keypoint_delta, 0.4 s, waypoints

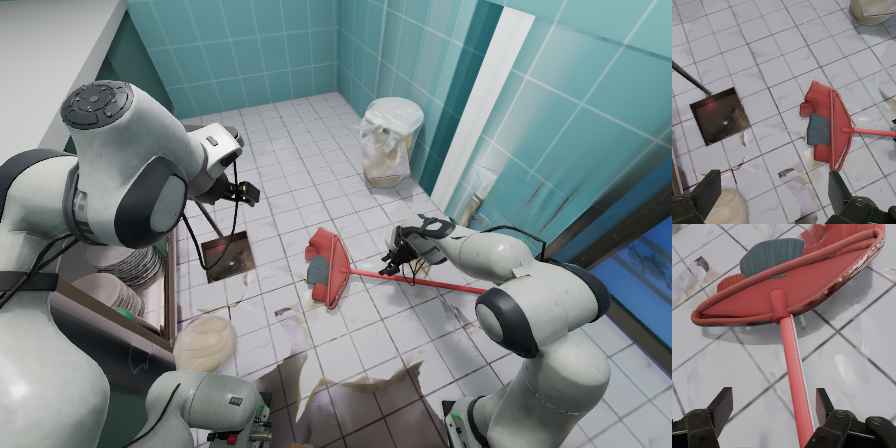R 190 971 567, -59 81 2, 28 18 94, 72. L -236 438 425, 2 89 46, 100 0 -5, 88. Camera 1122, 0 77 64, 100 0 0

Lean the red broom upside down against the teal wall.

R464558534491484485463479492
